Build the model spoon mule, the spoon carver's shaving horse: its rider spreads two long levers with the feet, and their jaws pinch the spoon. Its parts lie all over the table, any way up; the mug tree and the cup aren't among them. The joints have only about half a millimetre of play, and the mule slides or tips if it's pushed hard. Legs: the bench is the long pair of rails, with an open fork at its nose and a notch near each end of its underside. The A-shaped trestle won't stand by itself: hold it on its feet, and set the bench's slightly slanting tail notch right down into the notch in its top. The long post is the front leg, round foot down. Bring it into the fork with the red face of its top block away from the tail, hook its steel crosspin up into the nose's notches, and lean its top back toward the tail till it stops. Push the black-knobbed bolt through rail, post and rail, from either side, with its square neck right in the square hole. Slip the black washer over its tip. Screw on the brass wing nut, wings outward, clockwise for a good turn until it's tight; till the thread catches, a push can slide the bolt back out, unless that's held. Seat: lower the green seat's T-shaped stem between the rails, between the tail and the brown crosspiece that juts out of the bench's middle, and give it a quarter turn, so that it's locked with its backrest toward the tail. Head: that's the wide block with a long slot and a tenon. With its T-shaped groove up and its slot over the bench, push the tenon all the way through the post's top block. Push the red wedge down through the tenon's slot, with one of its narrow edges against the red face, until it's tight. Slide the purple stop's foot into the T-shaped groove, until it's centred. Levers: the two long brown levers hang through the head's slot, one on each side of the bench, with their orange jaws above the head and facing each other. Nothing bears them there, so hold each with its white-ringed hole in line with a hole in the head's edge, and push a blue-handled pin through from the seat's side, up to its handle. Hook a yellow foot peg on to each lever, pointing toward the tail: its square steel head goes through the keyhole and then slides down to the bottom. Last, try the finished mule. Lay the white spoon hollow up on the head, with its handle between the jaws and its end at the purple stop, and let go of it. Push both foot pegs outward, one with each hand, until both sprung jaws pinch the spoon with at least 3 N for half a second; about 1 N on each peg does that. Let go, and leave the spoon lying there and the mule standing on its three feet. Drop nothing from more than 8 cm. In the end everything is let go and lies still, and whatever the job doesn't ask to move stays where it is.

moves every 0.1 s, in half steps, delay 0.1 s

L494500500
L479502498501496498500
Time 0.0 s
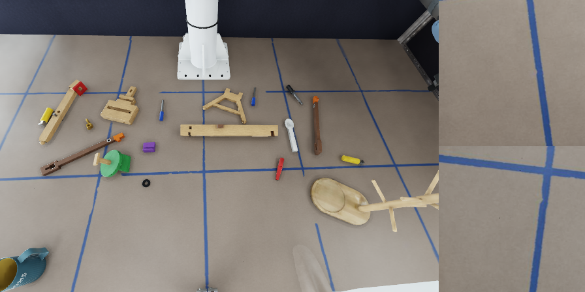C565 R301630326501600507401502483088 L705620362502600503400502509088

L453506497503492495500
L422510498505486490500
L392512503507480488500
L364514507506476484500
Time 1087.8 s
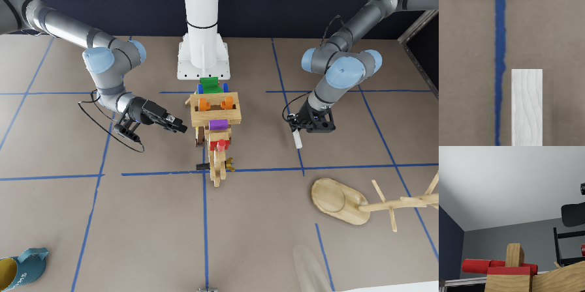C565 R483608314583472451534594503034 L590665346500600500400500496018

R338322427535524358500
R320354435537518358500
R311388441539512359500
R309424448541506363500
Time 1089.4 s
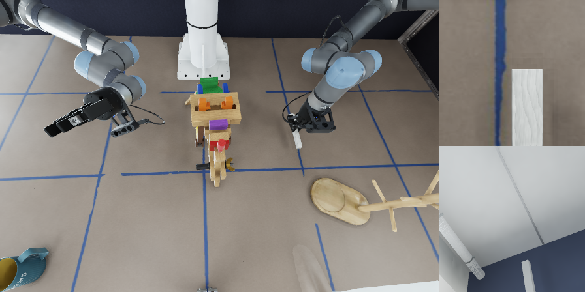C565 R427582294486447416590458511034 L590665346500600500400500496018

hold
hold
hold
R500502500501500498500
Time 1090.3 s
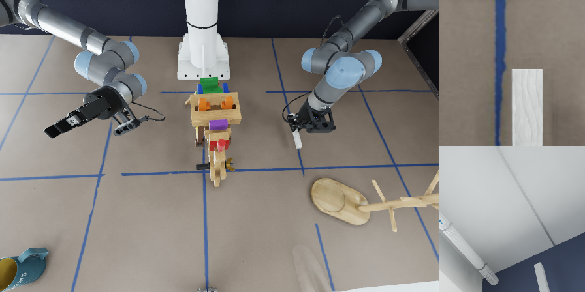C565 R425584294482451415585448512034 L590665346500600500400500496018

R476576490527474396500
R489590493532470382500
R510602497536466370500
R535610504539460363500
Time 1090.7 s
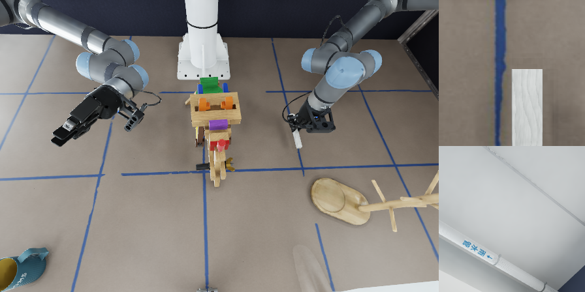C565 R422592293475470408556418512034 L590665346500600500400500496018

R565612514543456358500
R593608525545452355500
R616598539547450357500
R637580553548448359500
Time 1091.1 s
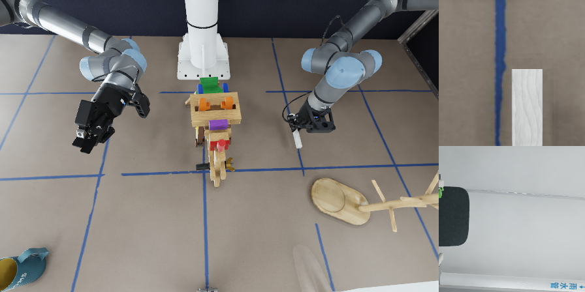C565 R427606294483500402499400500034 L590665346500600500400500496018

R647560567548448367500
R652538576546448376500
R646518584544450387500
R634502585539454401500
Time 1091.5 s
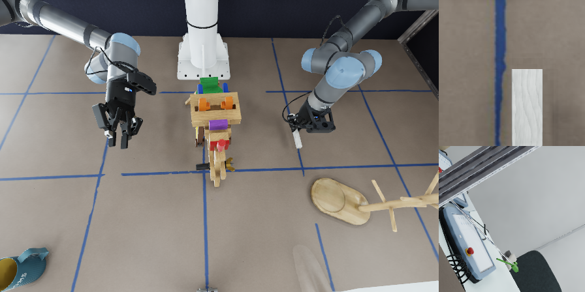C565 R444615301511522403448418475034 L590665346500600500400500496018

R616490580534458417500
R594484570528464433500
R568484553519474453500
R542488536512484469500
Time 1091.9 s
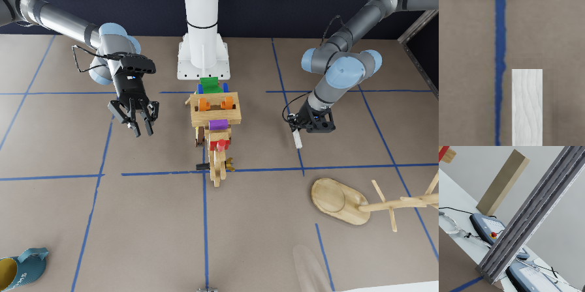C565 R459614311537527411429447454034 L590665346500600500400500496018

R523492520507490481500
R512496511503496491500
R506498505
hold
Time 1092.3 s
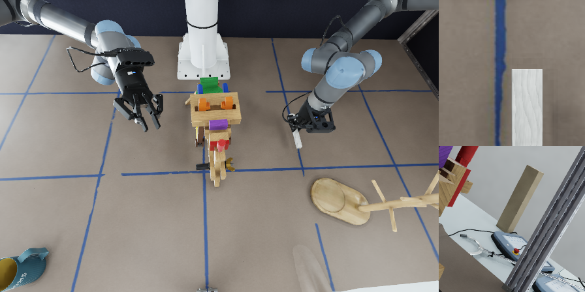C565 R463613314545527415427456448034 L590665346500600500400500496018

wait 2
R511494509502496493500
R537478533510486472500
R568458567520472448500
R592434600529460429500
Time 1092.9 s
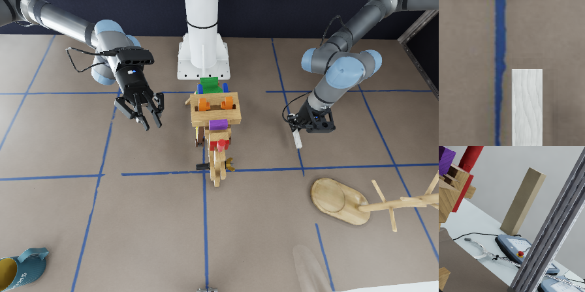C565 R464613316548526416426461446034 L590665346500600500400500496018

R597420617532454419500
R583424609529460431500
R557444579521470450500
R534464550512482469500
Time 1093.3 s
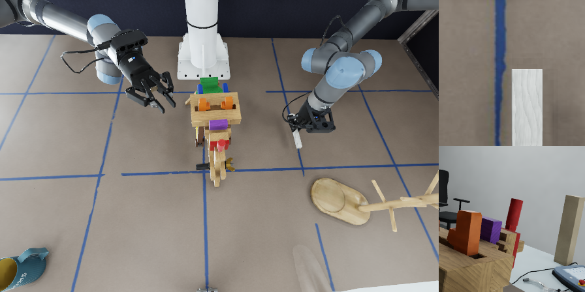C565 R475605328567518428429490430034 L590665346500600500400500496018

R518480526506490484500
R508490512502496493500
R504496505
hold
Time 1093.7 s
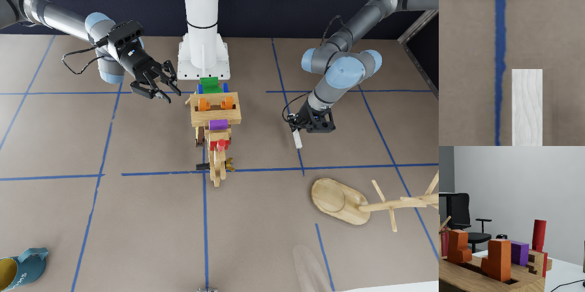C565 R478601332573514433433500426034 L590665346500600500400500496018

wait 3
L492494494
L470480484
L440454466502498499490
L403422447
L367386431504496501490
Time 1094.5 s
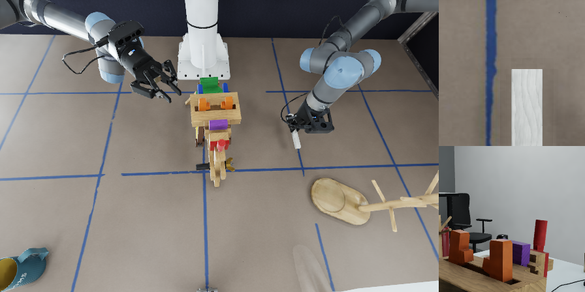C565 R478601333573514433433500426034 L587663344500600500400500496018

L337348421504496501490
L316312421506496500490
L355344439
L349320447
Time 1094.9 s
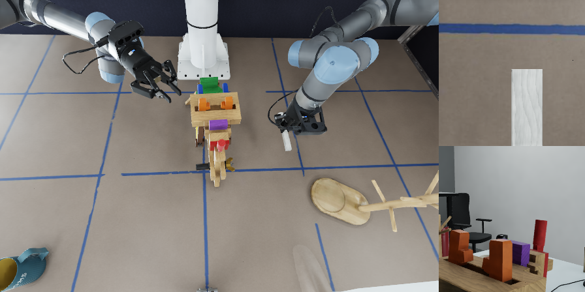C565 R478601332573514433432500426034 L569647335500600502400500494018

L348296458504498501490
L380332469
L373306479504496501490
L374288491504496501490
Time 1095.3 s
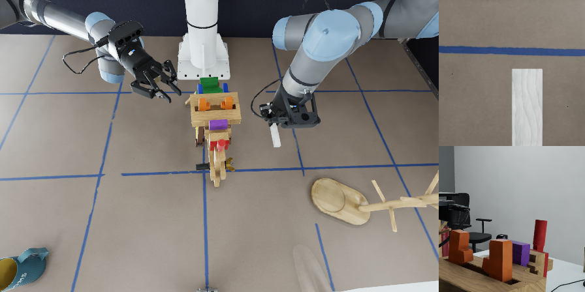C565 R478601332573514433432500426034 L551625330500600504400500493018

L373268502507496502490
L402314506
L413316516
L425332522502498501490
